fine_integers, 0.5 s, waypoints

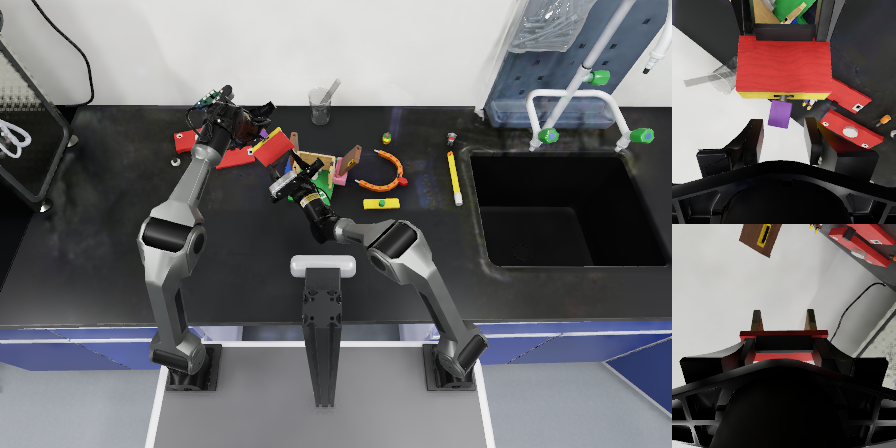R 476 103 189, 85 52 8, -44 79 -43, 58. L 516 166 261, 59 -11 -80, -45 78 -44, 39. Camera -199 -12 1038, 50 -2 -87, -1 -100 2
47611,10308,18937,-7072,13089,775,5759,51554,16564,26117,-7955,24165,-4144,3926

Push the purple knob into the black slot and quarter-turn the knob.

47609,10311,18937,-7072,13089,776,1676,53106,16395,24409,-8042,24045,-4202,4000
